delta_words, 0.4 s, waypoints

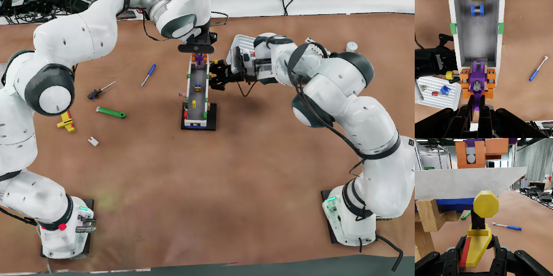R -17 1082 795, -97 22 1, 1 1 100, 48. L -27 929 824, 2 96 26, -100 1 3, 12. Camera 1221, 0 90 43, 100 0 0

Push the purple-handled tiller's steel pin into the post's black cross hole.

R close 40 L up 2 away 1 tipaway 0 open 52
